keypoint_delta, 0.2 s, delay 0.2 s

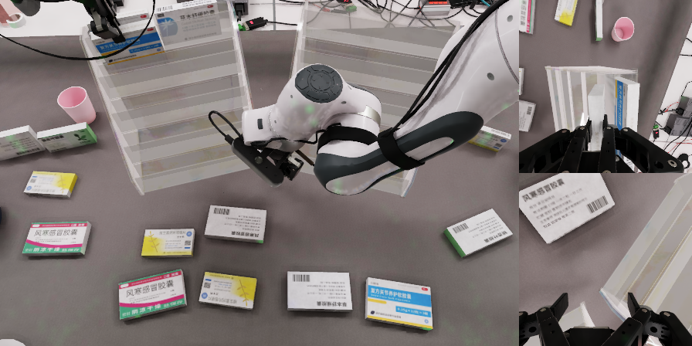R -16 735 472, -26 94 21, -74 -34 58, 88. L -289 456 593, 5 98 21, -24 -19 95, 19. Camera 799, -3 86 52, 100 4 0

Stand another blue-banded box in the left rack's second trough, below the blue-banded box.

R500500500504502497497499503 L495497492500501499497500508
